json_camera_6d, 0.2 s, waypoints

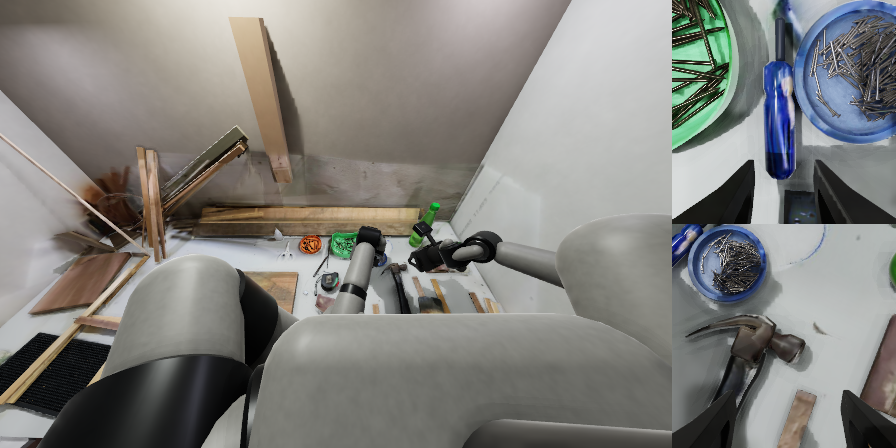R 282 120 653, -21 27 94, 90 -31 30, 56. L 114 146 748, 11 43 89, 94 24 -23, 31. Base. Camera 677, 0 -70 -72
{"right": {"position": [0.282, 0.120, 0.653], "rotation": [-0.372, -0.910, 0.182, 0.903, -0.310, 0.297], "gripper": 0.056}, "left": {"position": [0.114, 0.146, 0.748], "rotation": [0.316, -0.868, 0.383, 0.942, 0.240, -0.234], "gripper": 0.031}, "base": [0.000, 0.000, 0.000]}

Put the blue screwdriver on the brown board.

{"right": {"position": [0.281, 0.119, 0.653], "rotation": [-0.373, -0.911, 0.177, 0.903, -0.313, 0.293], "gripper": 0.057}, "left": {"position": [0.116, 0.154, 0.756], "rotation": [0.316, -0.867, 0.384, 0.942, 0.238, -0.239], "gripper": 0.032}, "base": [0.000, 0.000, 0.000]}
